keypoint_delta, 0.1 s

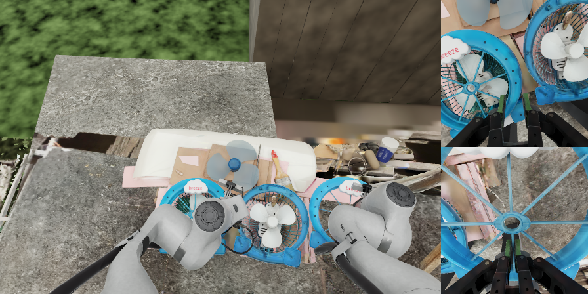R 437 987 234, 2 100 0, 97 -1 -26, 4. L 3 955 263, 8 96 25, 93 1 -35, 26. Camera 1209, 0 87 49, 100 0 0

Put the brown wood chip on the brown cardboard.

R548498507500500497492500501 L554508495508499495501500501
